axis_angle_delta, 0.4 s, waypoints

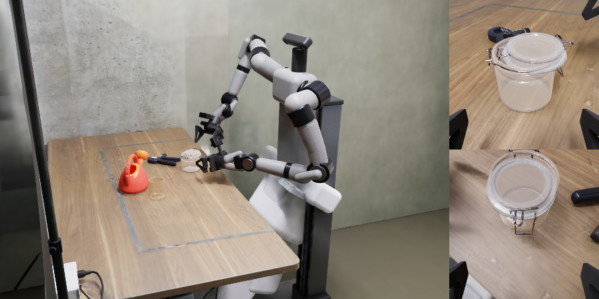R 272 -338 99, 61 44 -66, 58 -81 0, 89. L 320 -177 72, 39 -89 -22, -92 -40 -1, 89. Camera 940 1687 839, -33 -88 -34, -93 36 0

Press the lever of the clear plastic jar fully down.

right position: -0.1 0.0 0.0; rotation: 0.10 0.99 -0.06 0.2; gripper: 9.0
left position: 0.2 0.2 -0.1; rotation: 0.32 0.69 0.65 1.0; gripper: 9.0
